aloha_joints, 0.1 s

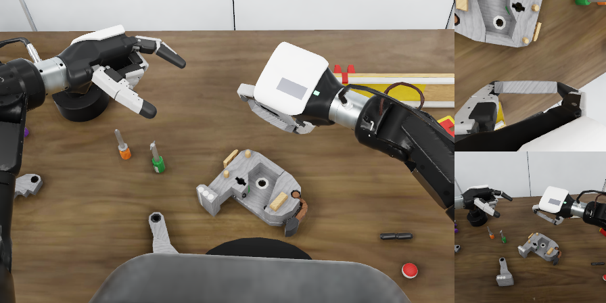R joints -44 -24 38 11 -61 -24 11, 530 -26 109, 33 27 -90, 37 84 39, 78, tips -5 89 187, -4 186 182, -14 122 115, -33 124 111, -52 127 109. L joints -36 24 0 30 1 15 -59, 533 129 181, -37 -89 -26, 93 -34 -15, 90, tips 9 84 185, 8 193 179, 17 123 114, 36 124 110, 55 127 108. Camera -5 -6 864, 52 5 -85, 0 -100 -6
[-0.627, 0.411, -0.004, 0.526, 0.009, 0.268, -1.029, 0.86, 0.009, 0.084, 0.185, 0.008, 0.193, 0.179, 0.017, 0.123, 0.114, 0.036, 0.124, 0.110, 0.055, 0.127, 0.108, -0.768, -0.414, 0.658, 0.187, -1.066, -0.410, 0.192, 0.74, -0.005, 0.089, 0.187, -0.004, 0.186, 0.182, -0.014, 0.122, 0.115, -0.033, 0.124, 0.111, -0.052, 0.127, 0.109]

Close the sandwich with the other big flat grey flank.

[-0.627, 0.411, -0.004, 0.526, 0.009, 0.268, -1.029, 0.92, 0.009, 0.084, 0.185, 0.008, 0.192, 0.179, 0.017, 0.123, 0.114, 0.036, 0.124, 0.110, 0.055, 0.127, 0.108, -0.767, -0.470, 0.734, 0.165, -1.175, -0.457, 0.003, 0.56, -0.005, 0.089, 0.187, -0.004, 0.187, 0.182, -0.014, 0.122, 0.115, -0.033, 0.124, 0.111, -0.052, 0.127, 0.109]
